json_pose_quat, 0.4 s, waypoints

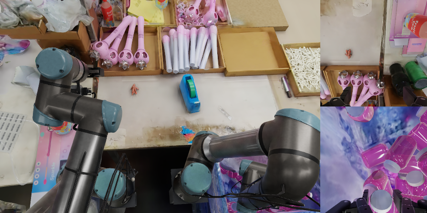R -86 -582 -35, -28 -26 -92, 94 -28 -20, 47. L 371 238 429, 48 2 -88, -1 100 2, 88. Camera -120 12 1146, 43 -5 -90, -6 -100 3
{"right": {"position": [-0.086, -0.582, -0.035], "rotation": [0.021, 0.777, 0.599, -0.193], "gripper": 0.047}, "left": {"position": [0.371, 0.238, 0.429], "rotation": [0.249, -0.004, 0.969, 0.009], "gripper": 0.088}}

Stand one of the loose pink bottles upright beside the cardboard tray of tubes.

{"right": {"position": [-0.083, -0.577, -0.021], "rotation": [0.019, 0.777, 0.598, -0.193], "gripper": 0.000}}
